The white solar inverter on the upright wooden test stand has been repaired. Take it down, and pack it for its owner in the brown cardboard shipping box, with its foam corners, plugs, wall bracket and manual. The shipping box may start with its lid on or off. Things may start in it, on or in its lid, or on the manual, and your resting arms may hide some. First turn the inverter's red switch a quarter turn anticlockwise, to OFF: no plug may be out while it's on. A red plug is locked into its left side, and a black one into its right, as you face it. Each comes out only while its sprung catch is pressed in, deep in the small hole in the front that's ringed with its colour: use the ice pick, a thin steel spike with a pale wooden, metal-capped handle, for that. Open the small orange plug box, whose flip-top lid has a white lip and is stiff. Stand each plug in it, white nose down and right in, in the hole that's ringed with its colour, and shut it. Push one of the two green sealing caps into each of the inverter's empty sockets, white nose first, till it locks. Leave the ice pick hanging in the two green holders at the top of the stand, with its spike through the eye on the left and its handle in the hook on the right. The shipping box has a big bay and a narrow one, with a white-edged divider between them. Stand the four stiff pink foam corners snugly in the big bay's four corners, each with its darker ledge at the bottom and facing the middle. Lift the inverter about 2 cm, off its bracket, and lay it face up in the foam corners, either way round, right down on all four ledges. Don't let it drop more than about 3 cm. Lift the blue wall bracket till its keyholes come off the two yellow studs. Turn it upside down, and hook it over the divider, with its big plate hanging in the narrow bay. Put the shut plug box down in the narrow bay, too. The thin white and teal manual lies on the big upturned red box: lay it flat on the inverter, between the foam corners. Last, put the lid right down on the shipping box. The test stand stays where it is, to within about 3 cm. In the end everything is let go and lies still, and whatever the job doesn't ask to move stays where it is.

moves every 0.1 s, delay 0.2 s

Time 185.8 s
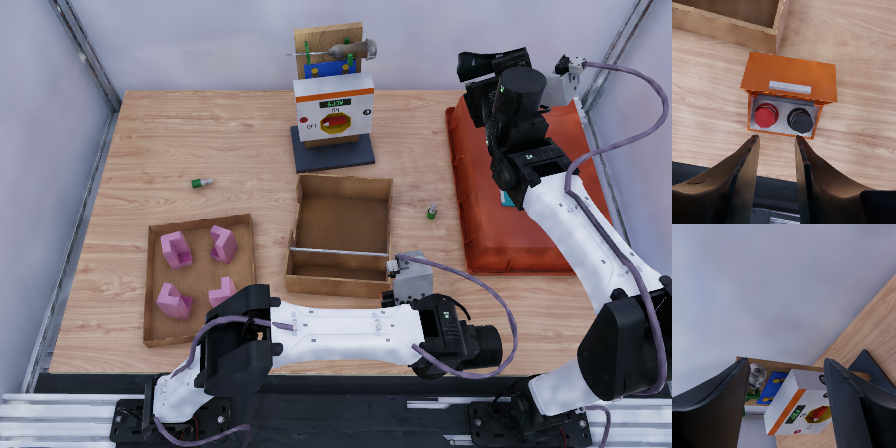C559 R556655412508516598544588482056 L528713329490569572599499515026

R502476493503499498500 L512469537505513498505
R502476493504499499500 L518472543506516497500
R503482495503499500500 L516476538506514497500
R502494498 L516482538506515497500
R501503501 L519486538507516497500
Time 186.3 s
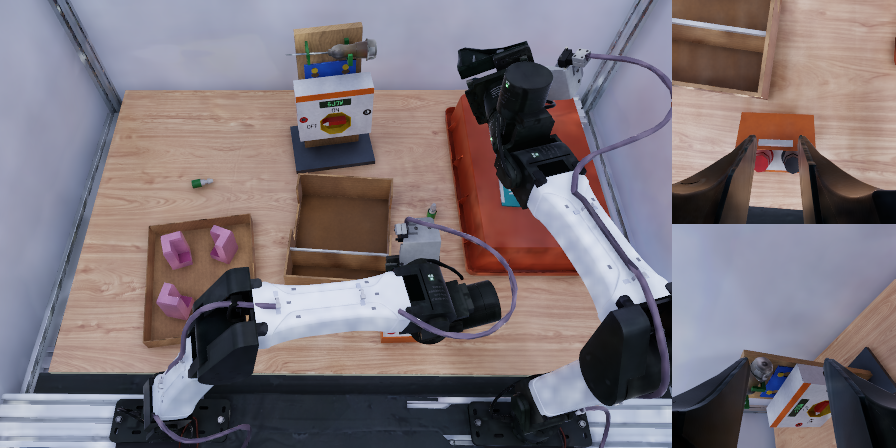C559 R556648409506512599545588487056 L530706343497566575600500504030

R499508503 L522488544507518497500
R499507503 L520487537506515496500
R499506503 L523488538505516494506
R499506503 L526491536505518494506
R499505503 L528494540505520494505
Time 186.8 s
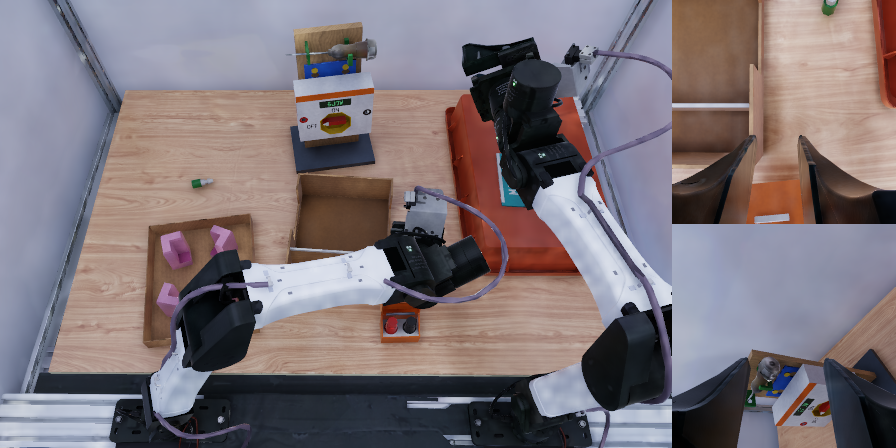C559 R557647409506512599545588487056 L533707358506561579600503491032

R499505503 L525492534505517493500
R499505502 L526496535505517493500
R500502501 L528503534506519494500
L530510538506520495500
L526511532505517496500
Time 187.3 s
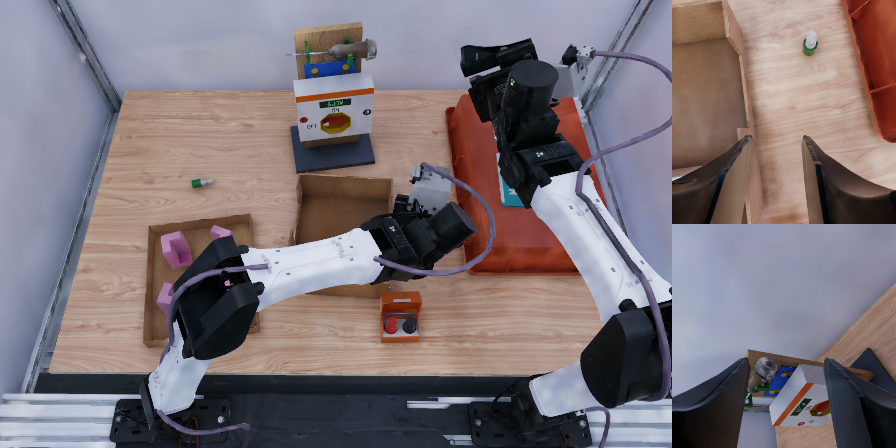C559 R557649410506513599546588486056 L537707370519557580597502475036

L526521531504516496500
L526524526504516496500
L526524525504516496500
L523523524504515496500
L520513517503512495500
